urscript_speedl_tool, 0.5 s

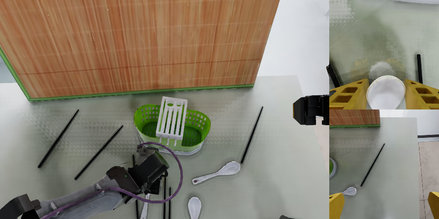R 365 534 263, -1 87 49, 100 -1 4, 93. L -51 829 160, 20 94 29, 97 -15 -18, 37. Camera 849, -1 90 44, 100 1 0

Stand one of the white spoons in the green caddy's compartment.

speedl(in_tool([0.000, 0.000, 0.000, 0.00, 0.00, 0.00]), a=5) # right
rq_move(0) # right
speedl(in_tool([-0.004, -0.001, -0.017, 0.00, -0.05, -0.03]), a=5) # left
rq_move(255) # left
